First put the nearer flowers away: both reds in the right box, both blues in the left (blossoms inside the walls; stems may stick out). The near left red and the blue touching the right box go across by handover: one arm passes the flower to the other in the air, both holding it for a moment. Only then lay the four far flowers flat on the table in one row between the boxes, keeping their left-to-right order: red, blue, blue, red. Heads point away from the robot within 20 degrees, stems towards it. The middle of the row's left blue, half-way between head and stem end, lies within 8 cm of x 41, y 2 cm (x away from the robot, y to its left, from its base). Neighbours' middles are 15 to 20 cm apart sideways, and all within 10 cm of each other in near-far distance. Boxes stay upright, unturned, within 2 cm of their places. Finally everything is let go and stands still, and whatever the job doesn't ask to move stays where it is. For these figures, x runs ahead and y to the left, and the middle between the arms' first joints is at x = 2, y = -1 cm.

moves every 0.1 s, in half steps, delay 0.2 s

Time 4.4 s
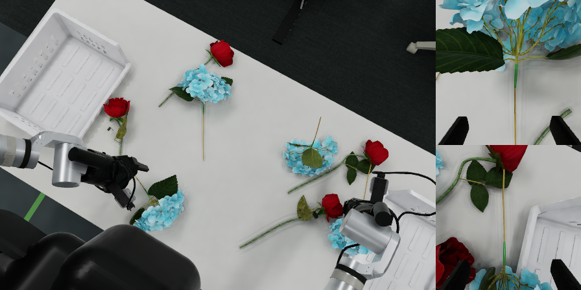C578 R610791262533590529593475473092e551717195 L440797285548588491427534441091e367693289

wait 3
R499512498497502499460 L501512502500500500460
R497524495496504500460 L501524502500500500460
R493530497495504503460 L503530498500500500460
R495530499495504503471 L506528499499500498478e524512513
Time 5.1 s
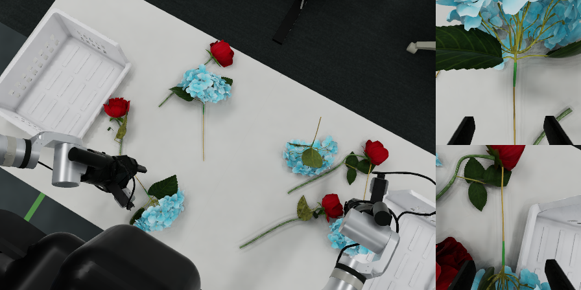C578 R610792262533590527593474472070e551717196 L439798286547588492427534441067e367693289

R496522500496502500483 L504524500499500498491e525506518
R500522504498500501488 L510522501500502500492
R507524508500500500493 L518524499500502500493
R508526509 L519526496
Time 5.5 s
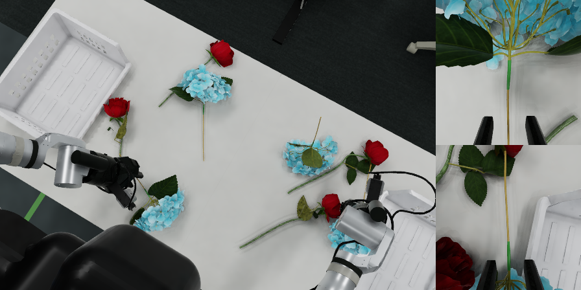C578 R610799261532592523592475471029e550716202 L440804286548588491427534441034e371696290

R504518511 L515518498
R500506507501500502475 L508508498500500500470
R499500505500500500475 L506500499500500500470
R501500502500500500487 L503500498500500500484e507496508
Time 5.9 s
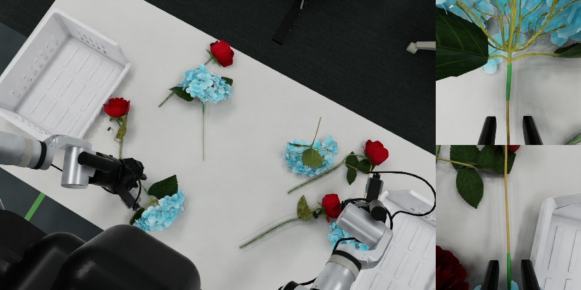C578 R611802262532592523592475471014e550714207 L442808285548588491427534441016e374699290

Le507496508
hold
hold
hold
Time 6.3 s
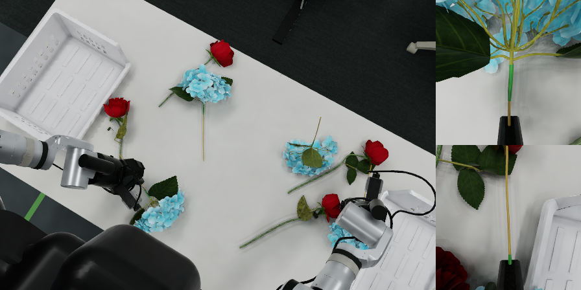C578 R611802262532592523592475471001e550714208 L442808285548588491427534441000e374699291

R491488505 L500486500
R485476509 L500470500
R472462512 L500446504
R466452513 L500432504
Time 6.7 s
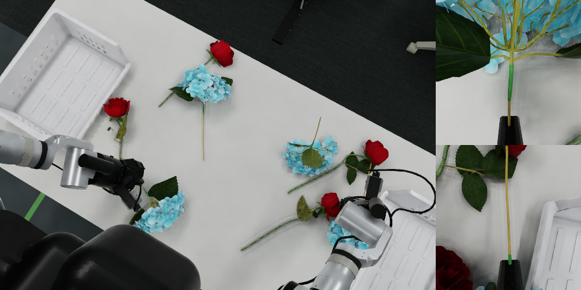C578 R610800264532592523592475471001e550715206 L442806284547588491427533441000e373698291

R456426512512500509500 L484414519502484499500
R450406506525502518500 L469400537501468502500
R454396497528504520500 L456396543501464502500
R451400496527504521500 L457396542501464502500
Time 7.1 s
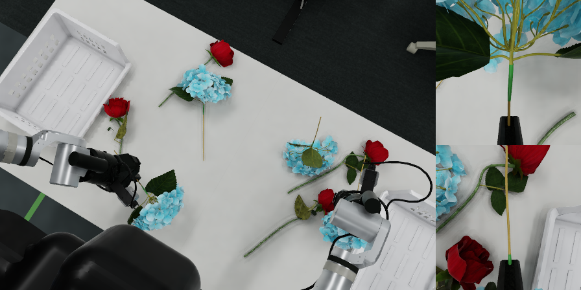C578 R601787268527592529593482469001e549718197 L441791287548587495432534435000e367687291

R451398499527502521500 L456396540502464503500
R451398499528502520500 L459396541502466503500
R473440498516502511500 L472440524501482502500
R494486494 L489482509
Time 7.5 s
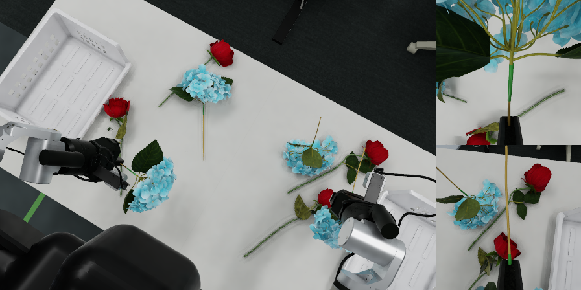C578 R590766269513587547594504465000e550719185 L433769295547588508452533419000e359669288

R500502496
hold
hold
L498502508500496500500e500502500
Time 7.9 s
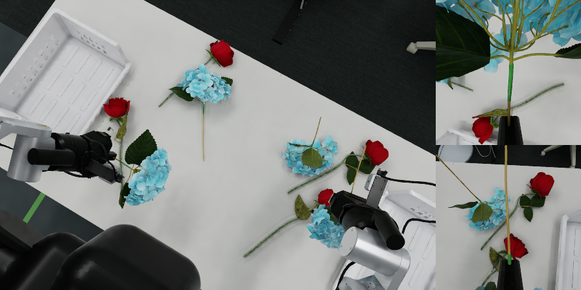C578 R588761268511585551593509465000e550720182 L431764298546588510456533417000e358661287

L494510534501484502500e500514500
L487522568502466503500e498528501
L479532597504452502500e498544501
L468536617505440501500e499554498
L452540631505426501500e500562496
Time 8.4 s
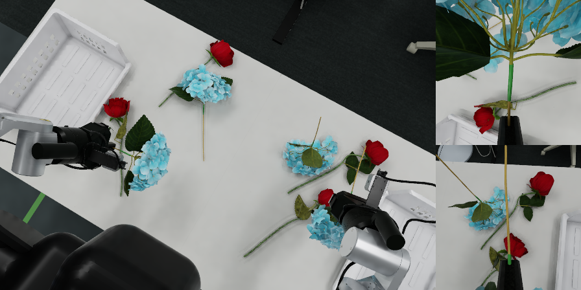C578 R588761268511585551593509465000e550720182 L429767307542589519470533411000e358665287

L436540634505416497500e500568493
L417540626506410494500e502568487
L398540610503406493500e501568483
L387542588503406493500e504568479
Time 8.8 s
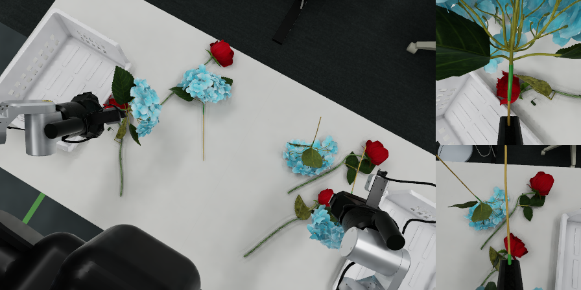C578 R588761268511585551593509465000e550720182 L417775334525587541523536410000e358677286

L379542563502408492500e506562478
L383540538502416492500e506554478
L396536518501430495500e504544479
L420530503501448497500e504534484
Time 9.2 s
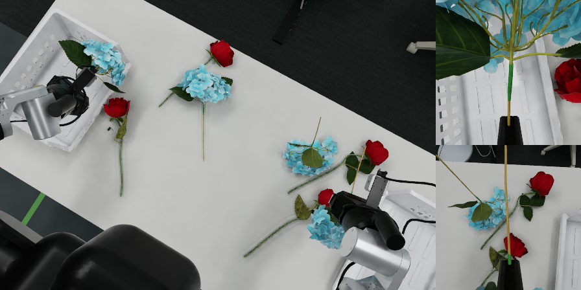C578 R588761268511585551593509465000e550720182 L391783352494586551580535451000e359690282

L452520498502468499500e503520489
L480508498500488500500e501508495
L497502499
hold
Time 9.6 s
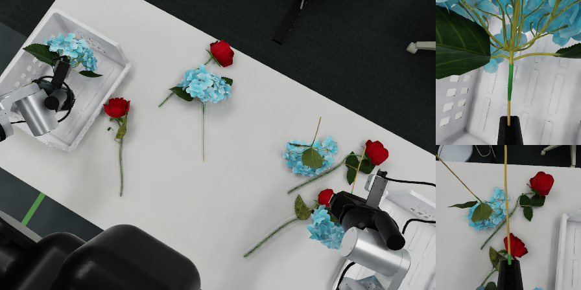C578 R588761268511585551593509465000e550720182 L380787352483586549590534472000e359695279

hold
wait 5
L500512500
L500524500
L502530499
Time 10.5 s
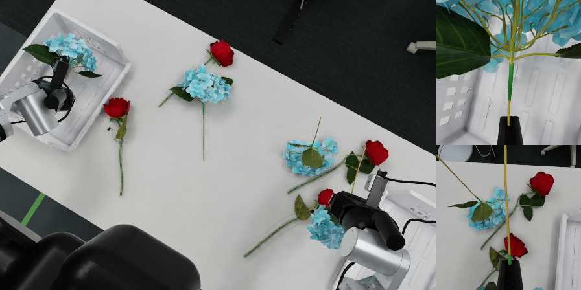C578 R588761268511585551593509465000e550720182 L379788352482586548590534472000e360696279

L503530501
L503530501
L503526501
L503526501
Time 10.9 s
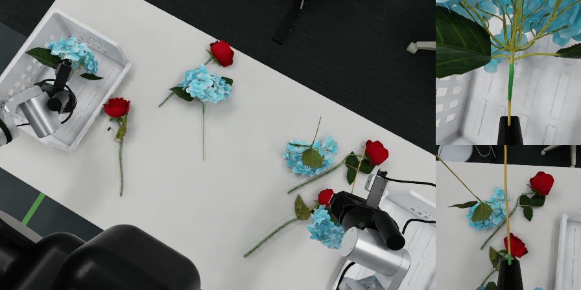C578 R588761268511585551593509465000e550720182 L379793352482586548590534472000e362700279

L503528501
L503530501
L503530501
L503528501
